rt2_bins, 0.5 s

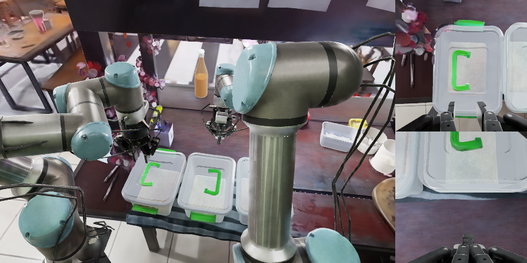R 500 -62 131, -18 1 -98, 4 100 1, 0. L 254 179 272, 0 0 -100, -3 -100 0, 34. Camera -252 -71 899, 72 10 -69, 13 -99 0

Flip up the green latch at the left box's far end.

0 115 214 109 128 145 125 254 103 173 201 128 128 130 1
